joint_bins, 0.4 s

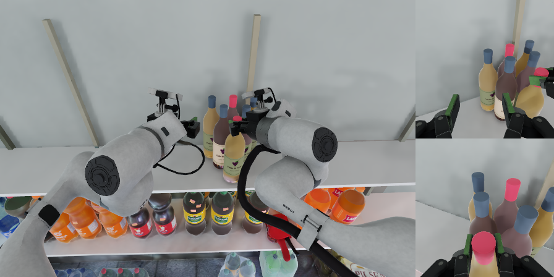R joints 43 -20 -17 -114 -11 160 8, 584 -86 269, 82 40 -41, 43 -90 -1, 29. L joints -17 -27 -8 -118 10 163 -12, 531 81 325, 90 -33 -29, -34 -94 -1, 60. Camera -22 17 710, 77 -1 -64, -2 -100 -1

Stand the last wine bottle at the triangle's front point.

127 128 129 129 129 127 127 178 128 128 128 128 128 128 128 178
